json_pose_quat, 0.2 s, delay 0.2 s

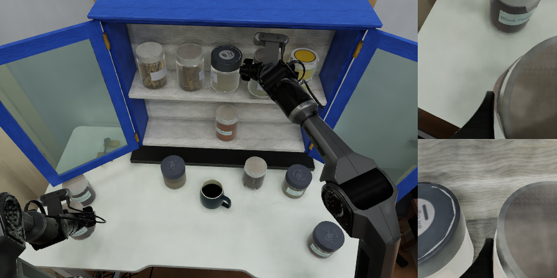R 547 -129 472, 84 -6 -54, -9 -100 -3, 79. L 225 407 158, 48 21 -85, 41 -91 0, 80. Camera -90 4 965, 62 2 -79, 4 -100 0
{"right": {"position": [0.547, -0.129, 0.472], "rotation": [0.010, 0.875, -0.046, 0.481], "gripper": 0.079}, "left": {"position": [0.225, 0.407, 0.158], "rotation": [0.054, -0.942, -0.200, -0.264], "gripper": 0.080}}

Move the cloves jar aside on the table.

{"right": {"position": [0.565, -0.131, 0.455], "rotation": [0.020, 0.882, -0.045, 0.468], "gripper": 0.054}, "left": {"rotation": [0.055, -0.942, -0.201, -0.265], "gripper": 0.068}}
